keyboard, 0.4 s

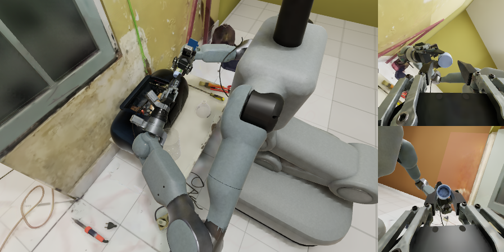R -45 498 576, -16 -34 -93, -91 -32 27, 30. L -50 501 553, 37 -33 87, 43 -77 -48, 52. Camera 921, 0 84 54, 100 0 0

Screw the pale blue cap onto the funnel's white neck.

R> x15 L> d4 r3 w9 x5
